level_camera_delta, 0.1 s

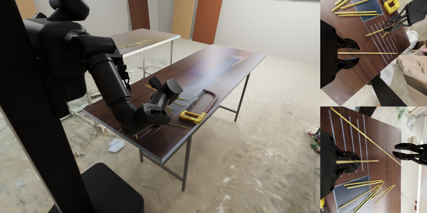R -38 654 942, -38 78 49, 70 -10 70, 6. L -228 625 1046, 13 90 -42, -95 -1 -31, 30. Camera 714, 0 56 83, 100 0 0

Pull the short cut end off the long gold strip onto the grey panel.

R510504538495499505494 L499477510501500499501
